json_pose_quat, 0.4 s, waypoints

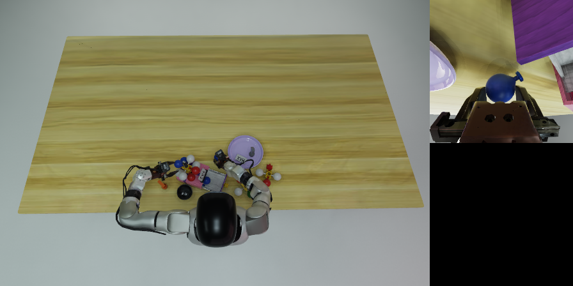R 342 -1 39, 58 39 -71, -54 84 1, 39. L 252 202 173, 40 -73 -56, 90 42 10, 36. Camera -25 -7 1230, 36 2 -93, 1 -100 -2
{"right": {"position": [0.342, -0.001, 0.039], "rotation": [0.361, -0.260, 0.888, 0.114], "gripper": 0.039}, "left": {"position": [0.252, 0.202, 0.173], "rotation": [0.418, 0.495, 0.732, -0.213], "gripper": 0.036}}

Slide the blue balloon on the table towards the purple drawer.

{"right": {"position": [0.333, 0.005, 0.028], "rotation": [0.366, -0.287, 0.875, 0.134], "gripper": 0.058}, "left": {"position": [0.252, 0.202, 0.172], "gripper": 0.037}}
